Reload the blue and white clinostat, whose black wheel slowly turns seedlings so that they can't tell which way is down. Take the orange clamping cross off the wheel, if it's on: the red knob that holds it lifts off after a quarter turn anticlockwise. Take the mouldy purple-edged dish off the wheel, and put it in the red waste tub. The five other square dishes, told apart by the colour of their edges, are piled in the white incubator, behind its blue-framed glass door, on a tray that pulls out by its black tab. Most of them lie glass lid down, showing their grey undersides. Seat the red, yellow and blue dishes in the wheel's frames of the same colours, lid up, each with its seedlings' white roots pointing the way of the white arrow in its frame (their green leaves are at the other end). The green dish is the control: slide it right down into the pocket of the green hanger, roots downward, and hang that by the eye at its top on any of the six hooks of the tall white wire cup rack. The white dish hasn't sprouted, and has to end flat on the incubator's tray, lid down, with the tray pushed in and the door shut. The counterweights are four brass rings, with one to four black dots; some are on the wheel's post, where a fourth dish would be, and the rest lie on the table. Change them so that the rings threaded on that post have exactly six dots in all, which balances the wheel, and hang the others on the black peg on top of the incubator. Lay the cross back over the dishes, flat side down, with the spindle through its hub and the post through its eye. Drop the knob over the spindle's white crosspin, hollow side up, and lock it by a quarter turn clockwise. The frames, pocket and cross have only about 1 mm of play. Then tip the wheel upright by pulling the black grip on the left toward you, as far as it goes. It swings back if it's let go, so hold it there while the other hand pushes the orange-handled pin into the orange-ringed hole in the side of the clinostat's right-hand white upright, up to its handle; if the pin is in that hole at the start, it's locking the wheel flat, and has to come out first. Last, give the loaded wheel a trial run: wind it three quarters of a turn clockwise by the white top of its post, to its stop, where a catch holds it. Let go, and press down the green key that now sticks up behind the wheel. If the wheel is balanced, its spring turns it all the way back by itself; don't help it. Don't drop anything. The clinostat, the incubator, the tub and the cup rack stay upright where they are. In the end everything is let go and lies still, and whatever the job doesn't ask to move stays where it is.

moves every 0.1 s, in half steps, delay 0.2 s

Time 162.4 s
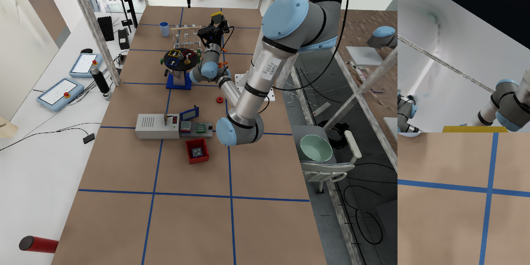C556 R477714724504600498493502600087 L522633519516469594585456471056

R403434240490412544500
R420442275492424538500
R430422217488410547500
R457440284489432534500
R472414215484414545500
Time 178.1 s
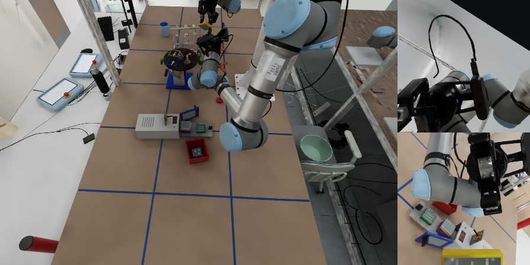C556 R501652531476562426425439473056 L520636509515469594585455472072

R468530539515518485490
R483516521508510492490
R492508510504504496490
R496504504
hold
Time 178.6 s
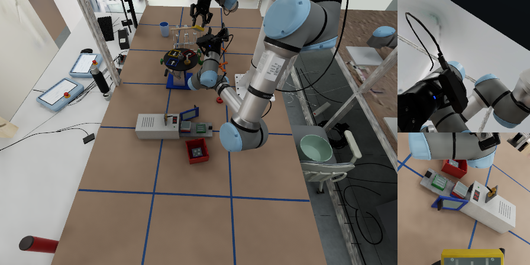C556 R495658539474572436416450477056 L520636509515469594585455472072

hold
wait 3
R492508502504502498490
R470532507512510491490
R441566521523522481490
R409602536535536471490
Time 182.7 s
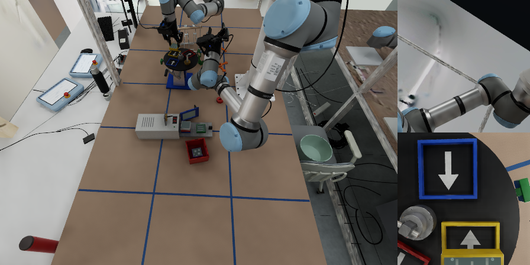C556 R457701558508600504406506534056 L520636509515469594585455472072

R499518484
R501518488
R502520492
R502520494
R504516496
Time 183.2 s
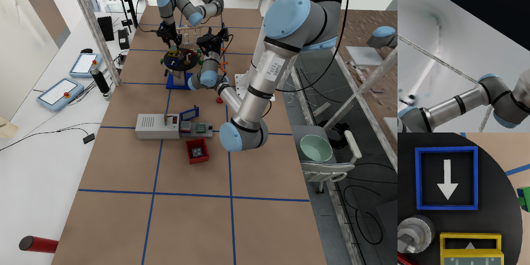C556 R457703556510599505406508533056 L520636509515469594585455472072

R504516496
R504516498
R504516500
R504516500
R504514500
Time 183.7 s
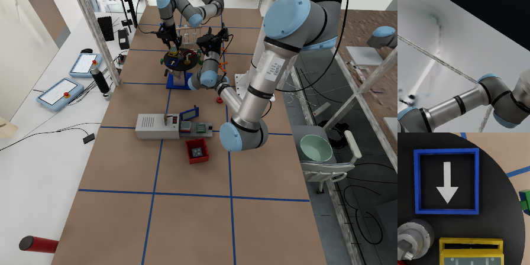C556 R456705556510599504406508533056 L520636509515469594585455472072

R504512500
R504510500
R502508500
R500506500
R498504498
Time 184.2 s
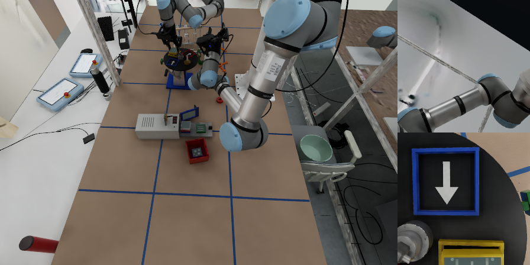C556 R457706555510599505406508533056 L520636509515469594585455472072

R496502498
R496502498500500502490
R496502498498500504490
R498502498496500508490
R498502500496500510490
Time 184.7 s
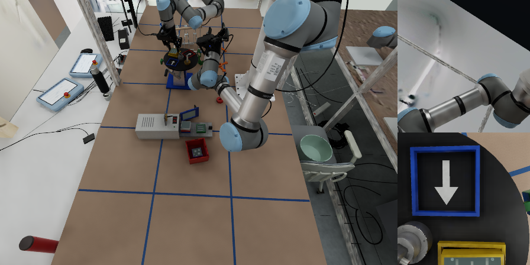C556 R457707555510599505406508533056 L520636509515469594585455472072

R498504500494500510490
R498504500495500512490
R498504500495500512490
R498504500495500512490
R498502500495500512490
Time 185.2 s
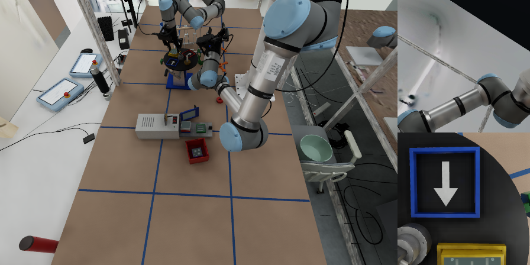C556 R457708555506600502406505533056 L521636509515469594585455472072

R498502500496500510490
R498500500498500506490
hold
hold
hold
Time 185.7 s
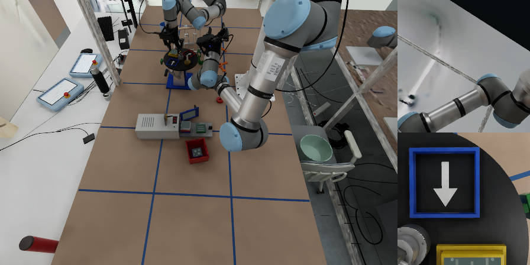C556 R457709555501600500406501533056 L521636509515469594585455472072

hold
R498498500500500502514
R498498500498500502511
R498498500498500502511
R498498500500500502511
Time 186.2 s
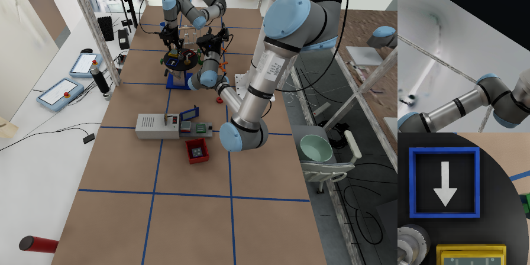C556 R457709555501600500406501533056 L521636509515469594585455472072

R500498500500500500508
hold
hold
R500496500
R500496498
R500496498
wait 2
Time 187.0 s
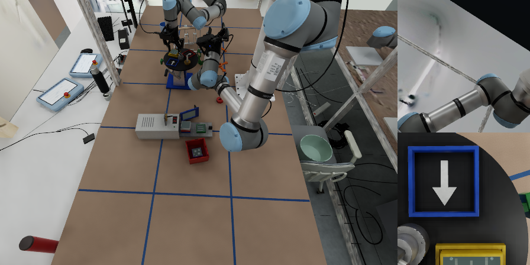C556 R457709556501600500406501533066 L521636509515469594585455472072

R498486500
R498476502
R498472502
R500470510
R505468518
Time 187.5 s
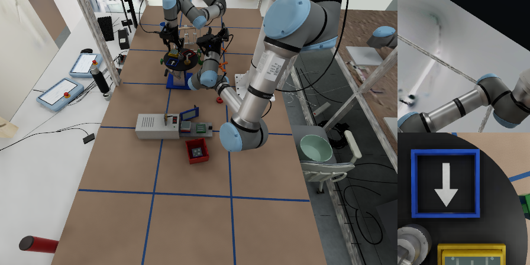C556 R457707555501600500406501533066 L521636509515469594585455472072

R507468524
R509468530
R510470536
R510472538
R510470538
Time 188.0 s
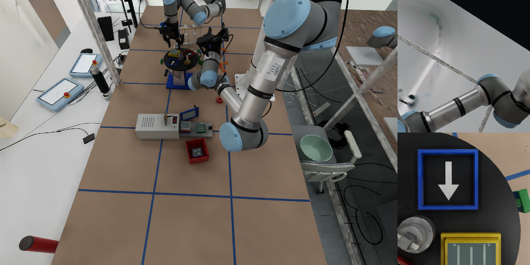C556 R458702558500600500406500533066 L521636509515469594585455472072

R512470538
R512470538
R512470538
R512470538
R510472538
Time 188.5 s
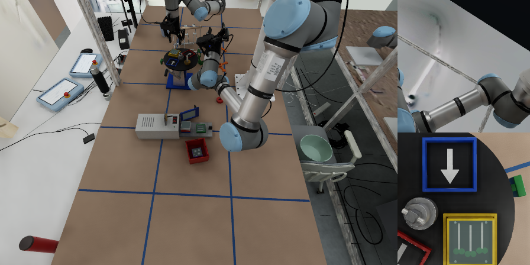C556 R459696562500600500406500533066 L521636509515469594585455472072

R507480530
R505488522
R503494514
R502498510
R500502506
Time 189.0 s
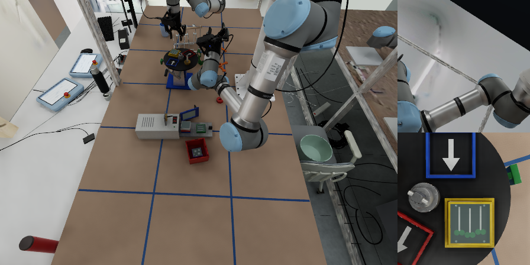C556 R461693566500600500406500533066 L521636509515469594585455472072

R500502504
hold
hold
hold
hold
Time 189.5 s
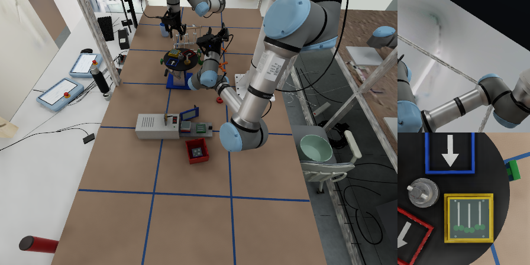C556 R461693567501600500406501533066 L520636509515469594585455472072

L498502502
L494510504494498498500
L486520509488496497500
L479536515480492491500
L469554517471488487500
L459570520463484484500
L451590520455480480500
L445610516449478476500
L440630511441474472500
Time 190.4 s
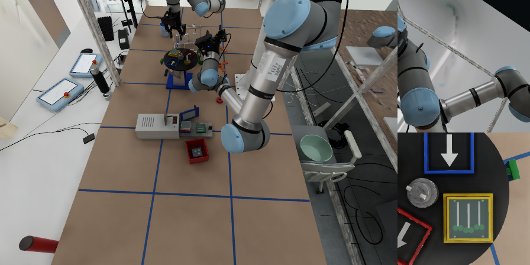C556 R461693567501600500406500533066 L516644512508481598583447483072

L436648499437472471500
L435666485431470467500
L437680469426468465500
L440694449422466463500
L445702426420464461500
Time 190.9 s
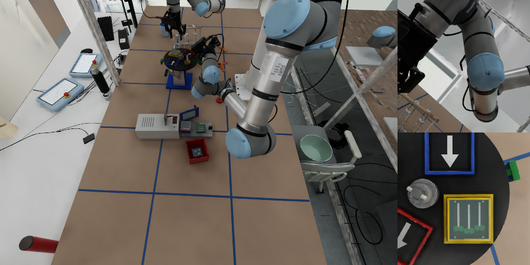C556 R461693567501600500406500533066 L507665512494514599574434514072

L452708404418462461500
L461710382416462460500
L474708359416460460500
L485702340416460460500
L499692324418460459500
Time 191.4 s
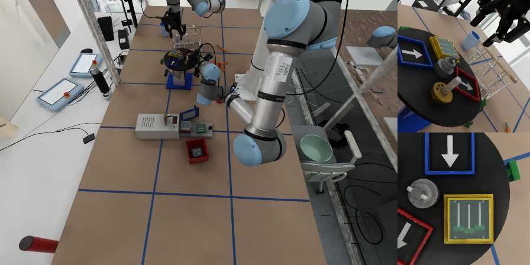C556 R461693567501600500406501533066 L498696500483556581554436555072

L510678309420462461500
L522662301422462461500
L531642296426464463500
L539624296428464465500
L546604302435466469500
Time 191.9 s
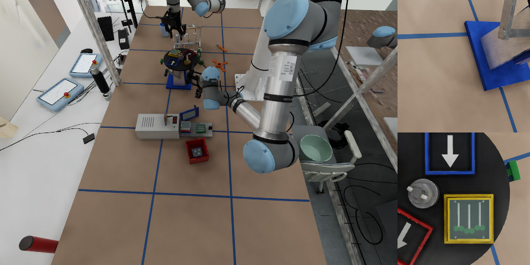C556 R461693567501600500406500533066 L498724473484587547528458586072

L550584312439470471500
L551568326445472474500
L550552346453476478500
L544538368459480482500
L538528394467484485500
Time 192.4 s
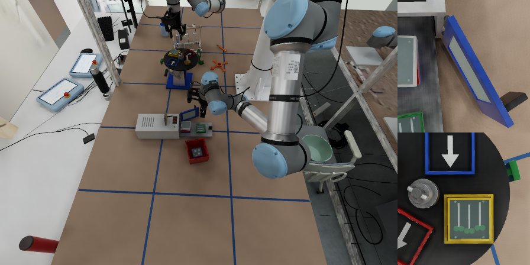C556 R461693567501600500406500533066 L505738444494599515508486599072

L529518425478488489500
L520510453486492493500
L513506473492496494500
L507502486
L504500494
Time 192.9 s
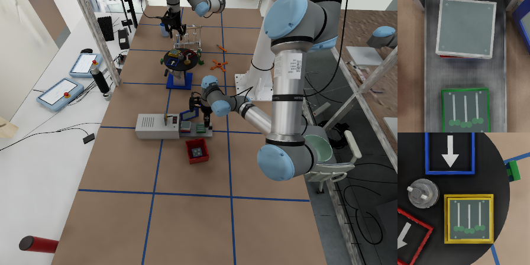C556 R461693567501600500406500533066 L509741431499600501500499600072

hold
hold
hold
hold
hold
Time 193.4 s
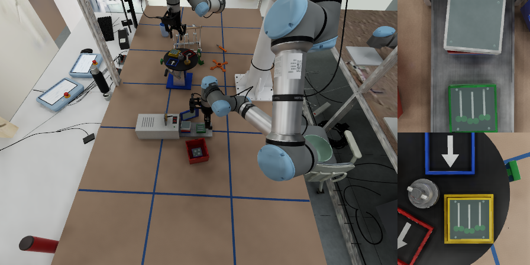C556 R461693567501600500406500533066 L510741430500600500500500600072

hold
L492510500
L484518501500498500500
L476528501
L480526499
L476528499500496500500
L474530499
L472532499500496500500
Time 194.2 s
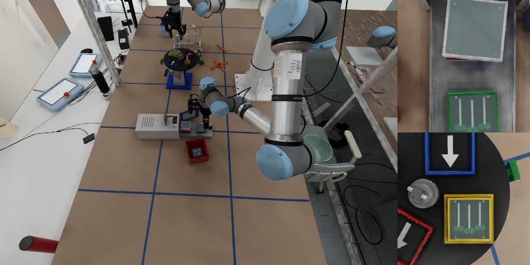C556 R461693567501600500406500533066 L507744431500600500500500600072

L476528499
L476528499500496500500
L474530499
L472534499500496500500
L478528499
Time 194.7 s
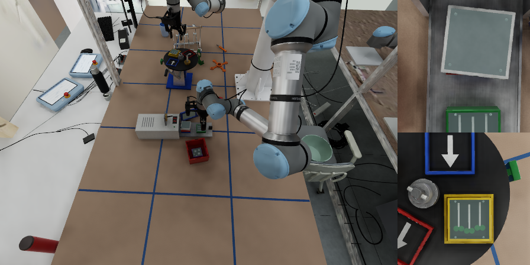C556 R461693567501600500406500533066 L504748431500600500498500600072

L484526499
L490524498
L494522498
L498524498
L500524500
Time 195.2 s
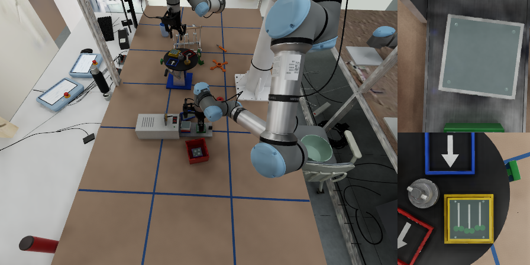C556 R461693567501600500406500533066 L501752431500600500497500600072

L502524500
L502520500
L502514500
L502510500
L502508500
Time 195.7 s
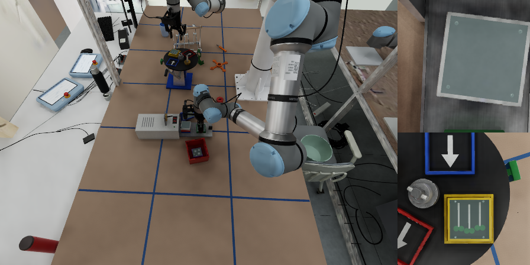C556 R461693567501600500406500533066 L501754430500600500496500600072

L502506500500500500460
L502504500500500500460
L502502500500500500460
hold
L500500500500500500460
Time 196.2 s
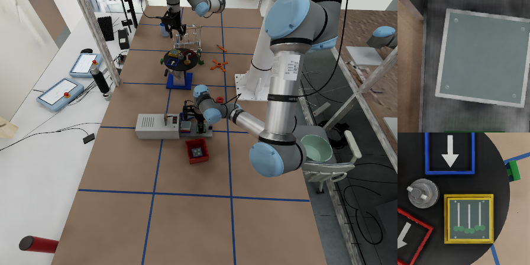C556 R461693567501600500406500533066 L501755430500600500496500600056

L500500500500500500460
L500500500500500500460
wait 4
L500488498
L500476498
L500470498
L500458498
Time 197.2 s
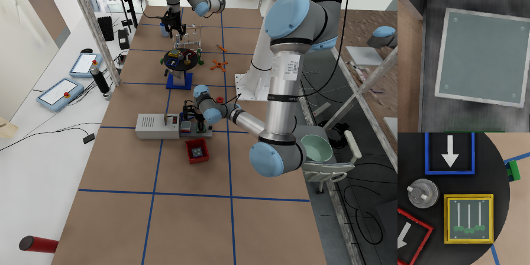C556 R461693567501600500406500533066 L501755431500600500496500600056

L498454498
L498456498
L498454498
L498452498
L500454498
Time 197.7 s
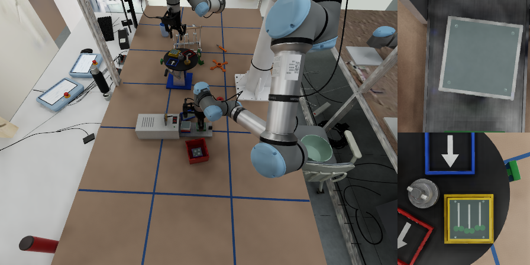C556 R461693567501600500406500533066 L501750431500600500496500600056

L500452498
L500450498
L498454498
L498464498
L498476498
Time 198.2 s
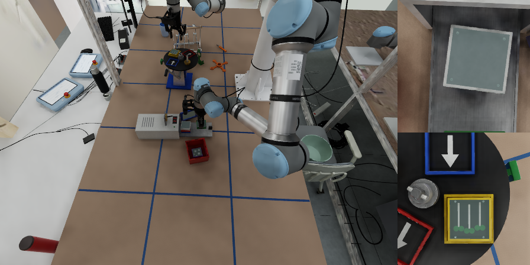C556 R461693567501600500406500533066 L501743431500600500496500600056

L498484498
L500490498
L500494498
hold
hold
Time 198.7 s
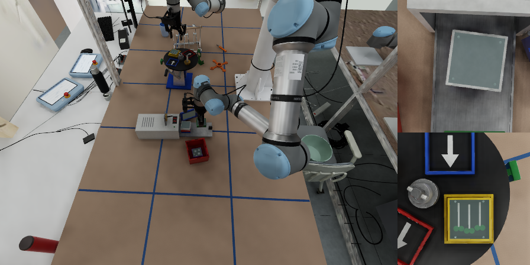C556 R461693567501600500406500533066 L501740431500600500496500600056

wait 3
L498500506502500502490
L495496520506504504490
L488490543512508507490
L483480569520514511490
L478468601529520517490
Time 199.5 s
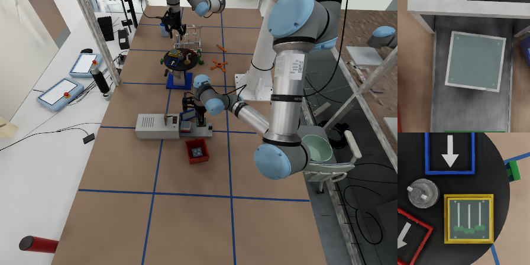C556 R461693567501600500406500533066 L500739432499600502497498600056

L475452629539526522490
L474434653547530526490
L477414673555534530490
L484394687561538533490
L492374695568540535490
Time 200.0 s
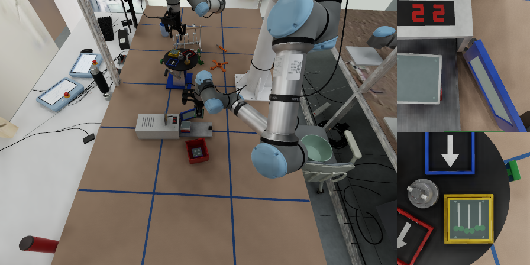C556 R461693567501600500406500533066 L497732449490597521510480598056

L504354696572542539490
L516336691576544539490
L530320681578544541490
L543306668580542541490
L554298650580542541490
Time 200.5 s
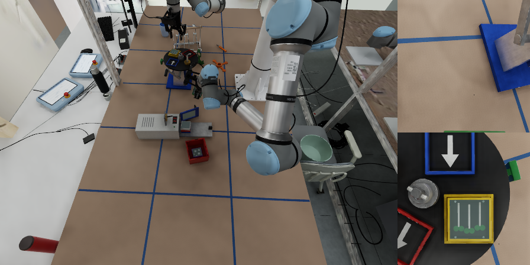C556 R461693567501600500406500533066 L496712478481580557536452580056

L563294627580540539490
L571296605578538537490
L576302583575536533490
L577314561571532531490
L576330543565530527490
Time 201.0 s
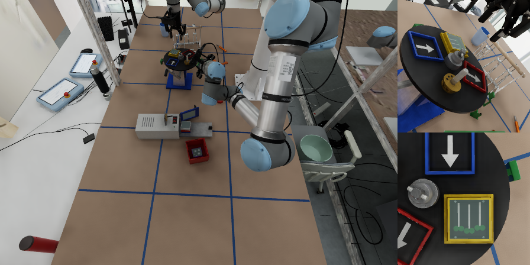C556 R461693567501600500406500533066 L505681499484546587562436545056

L569352527559526524490
L561374515549522520490
L550400506541516516490
L538430502529512513490
L524456501518508507490
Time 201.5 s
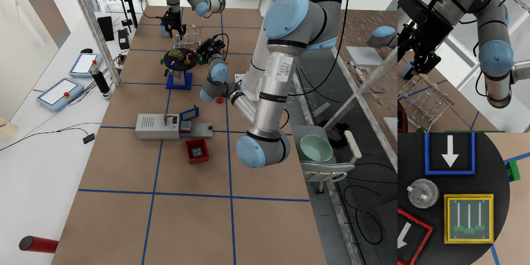C556 R461693567501600500406500533066 L515658504493515599574435515056

L514474501510504504490
L508488502506502502490
L504494502
L502498502
hold
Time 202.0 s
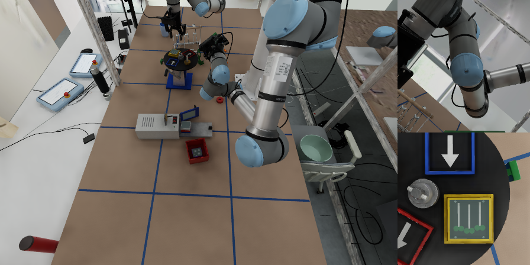C556 R461693567501600500406500533066 L518652504495507600577437508056

hold
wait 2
L503490512506504504490
L506460538522512511490
L513424568543520520490
L522392589561528527490
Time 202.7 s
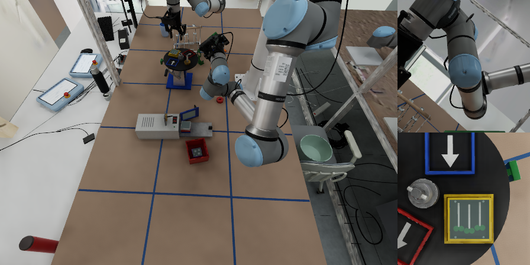C556 R461693567501600500406500533066 L518652505496505600577437506056

L528378595569532531490
L527390579563528527490
L520420553545520520490
L513450531529512513490
L507474516514506507490
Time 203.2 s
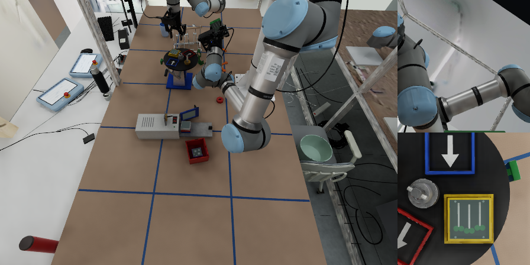C556 R461693567501600500406500533066 L521636517512475596584451477056

L504488508506504504490
L502494504
hold
hold
hold
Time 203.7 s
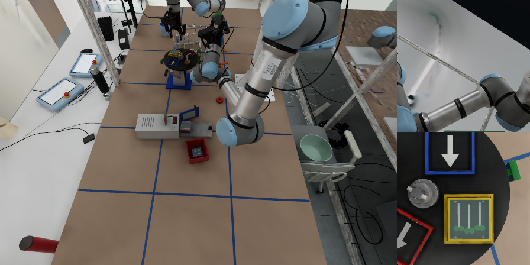C556 R461693567501600500406500533066 L522633519515469594585455471056

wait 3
R500500498498498502500
R502500490494492504500
R503498476488484510500
R506494460483474517500
R514490441475464523500
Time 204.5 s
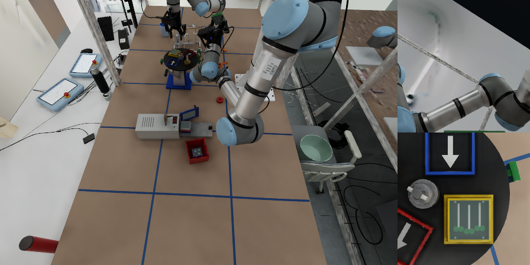C556 R460693567499600499405500532066 L522633519516469594585455471056

R523482427469454527500
R534470412461446534500
R548456402456440540500
R564438395452434544500
R582418392448430548500
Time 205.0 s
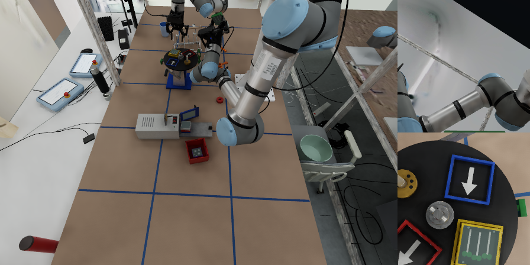C556 R463690557488598482401490511066 L522633519515469594585455471056

R600398396444428552500
R616380401440428555500
R632364412438430557500
R645350426436432557500
R656340443436436557500
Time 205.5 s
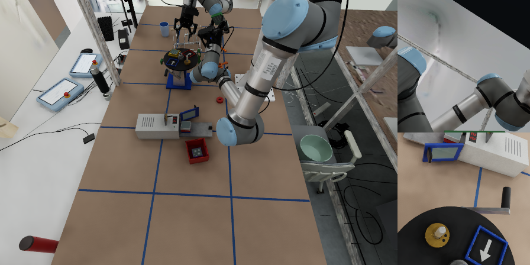C556 R476676541476583449409463482066 L522633519515469594585455471056

R660334459438440555500
R659336477440446553500
R654342491444452548500
R642354502450458542500
R625372511455466536500
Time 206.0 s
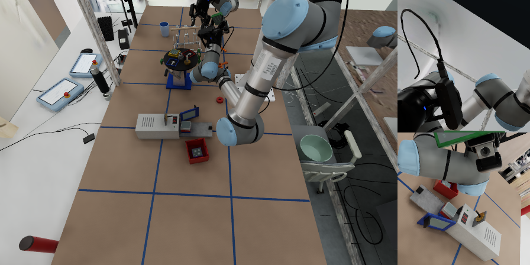C556 R498652534477554419432432474066 L522633519515469594585455471056

R603396514463472528500
R577424513473480521500
R550450510483488513500
R530472505490492508500
R516486503494496504500
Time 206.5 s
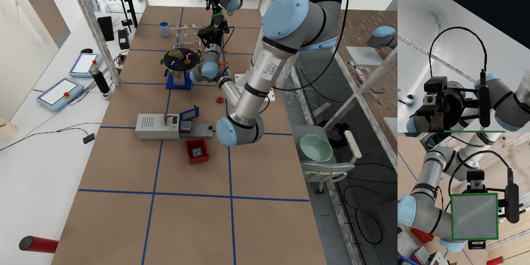C556 R514636535484533407448417480066 L522633519516469594585455471056

R508494500
R504496500
hold
hold
hold
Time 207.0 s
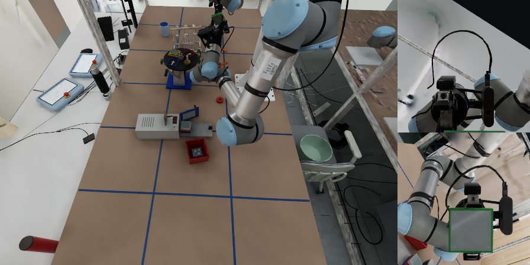C556 R516634536485531406450416481066 L522633519516469594585455471056

hold
L500500500494514458490
L500500500486528416490
L500500498481540377490
L500500500476548351490
L500500500473552337490
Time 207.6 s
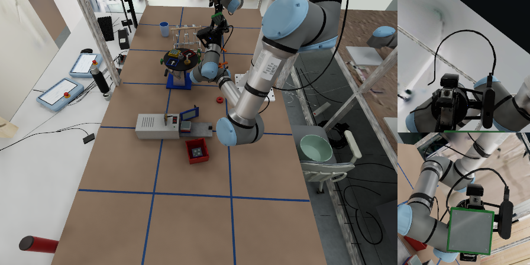C556 R516634536485530406450416481066 L522633519516469594571438468056

L500500500473556329490
L498500500471556325490
L500500498470558321490
L498500498476546361490
L498500498484534399490
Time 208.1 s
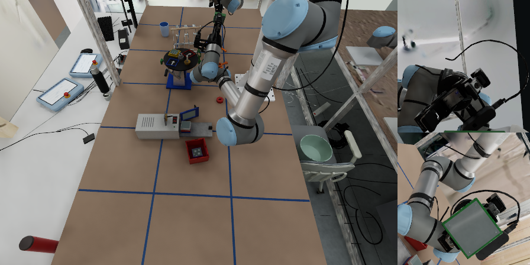C556 R516634536485531406450416481066 L522633519515469594493405470056

L498500498489520436490
L498500498495510466490
L498498498497504484490
L498498498500502492490
hold
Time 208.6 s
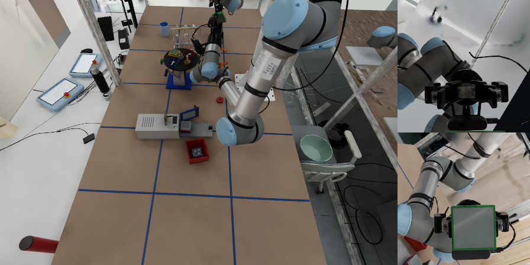C556 R516634536485531406450416481066 L522633519516469594451415480056

hold
hold
hold
hold
hold
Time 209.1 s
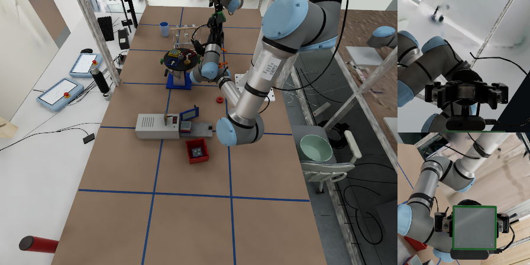C556 R516634536485531406450416481066 L522633519515469594449416481056

R508498492504508502505
R513494483508514502505
R523490475512520503505
R529488471516524503505
R531486469516526505500
R531486469518526505500
R531486469518526505500
